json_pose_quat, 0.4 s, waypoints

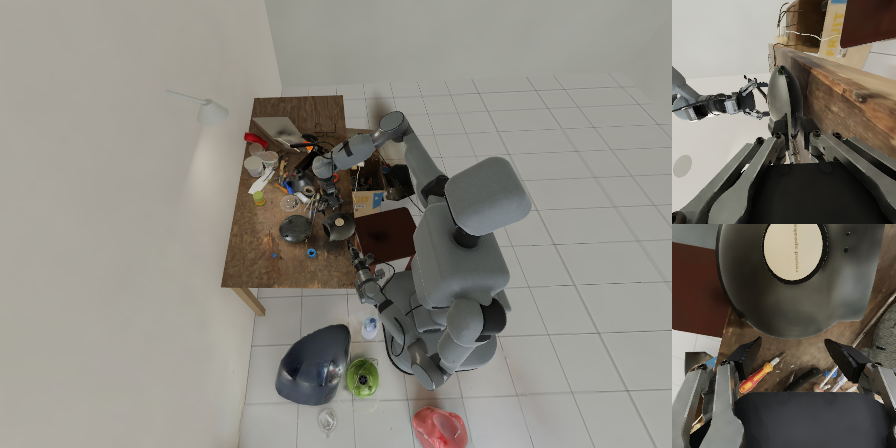R 383 -449 48, -8 16 -98, 94 35 -2, 86. L 313 -266 50, 30 -94 -19, -8 17 -98, 13. Camera 398 384 1274, -2 -53 -85, -100 5 -1
{"right": {"position": [0.383, -0.449, 0.048], "rotation": [0.080, -0.567, -0.818, -0.043], "gripper": 0.086}, "left": {"position": [0.313, -0.266, 0.050], "rotation": [0.090, -0.127, 0.761, -0.630], "gripper": 0.013}}

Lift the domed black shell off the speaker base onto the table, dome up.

{"right": {"position": [0.381, -0.447, 0.042], "rotation": [0.081, -0.567, -0.818, -0.043], "gripper": 0.085}, "left": {"position": [0.314, -0.275, 0.048], "rotation": [0.090, -0.127, 0.760, -0.631], "gripper": 0.012}}
